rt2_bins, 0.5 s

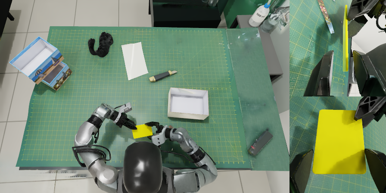R 224 -15 93, 21 83 -52, 78 17 60, 65. L 241 52 102, -38 -84 -39, -60 -10 79, 25. Camera 37 12 1027, 37 -1 -93, 0 -100 1

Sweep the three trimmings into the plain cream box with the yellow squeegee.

0 128 128 128 128 128 129 102 127 126 128 130 127 130 255
